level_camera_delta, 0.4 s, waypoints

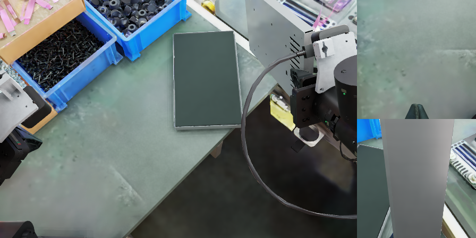R 167 497 280, -23 53 81, 96 -2 28, 16. L -257 501 172, 32 89 31, 69 0 -72, 0. Camera 697, -5 92 38, 100 6 0

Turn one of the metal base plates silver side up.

R493470505510498512484 L500501500500499500500
